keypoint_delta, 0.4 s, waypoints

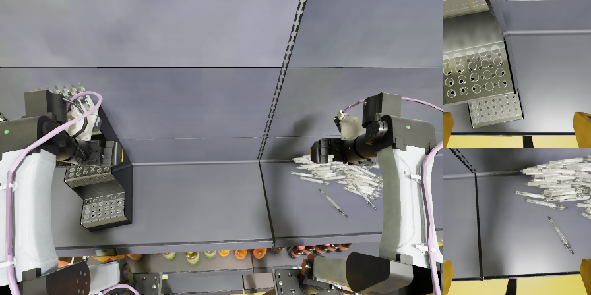R 332 499 370, -2 89 45, 100 3 0, 93. L -324 490 350, -2 88 48, 100 -1 5, 93. Camera 805, 2 78 62, 100 -3 0

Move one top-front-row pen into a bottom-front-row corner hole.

R500532523561497508438506482 L489491504409484530532478520
